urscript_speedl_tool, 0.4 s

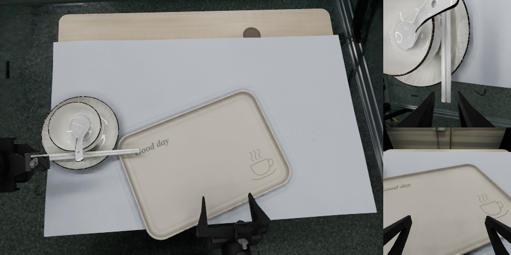R 115 610 -23, -7 37 92, 100 0 8, 99. L -307 619 64, 25 94 23, 8 21 -97, 30. Camera 685, 6 97 22, 100 -6 0

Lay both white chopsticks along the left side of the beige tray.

speedl(in_tool([0.000, 0.000, 0.000, 0.00, 0.00, 0.00]), a=5) # right
rq_move(2) # right
speedl(in_tool([-0.003, -0.002, 0.012, 0.01, 0.00, 0.00]), a=5) # left
rq_move(176) # left
